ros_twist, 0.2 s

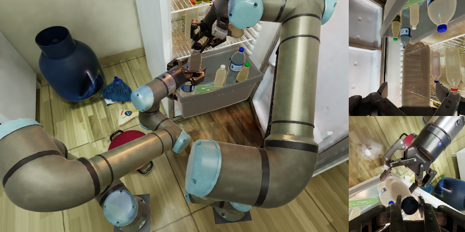R 478 -116 692, 18 38 -91, 16 90 41, 33. L 477 -115 603, 68 -70 -21, 72 69 -1, 87. Camera -127 22 1187, 53 -3 -85, -10 -99 -2

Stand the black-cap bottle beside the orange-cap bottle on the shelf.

right_twist: {linear: {x: 0.000, y: 0.000, z: 0.000}, angular: {x: 0.00, y: 0.00, z: 0.00}}
right_gripper: {position: 0.000}
left_twist: {linear: {x: -0.001, y: 0.000, z: -0.001}, angular: {x: 0.00, y: 0.00, z: 0.00}}
left_gripper: {position: 0.087}
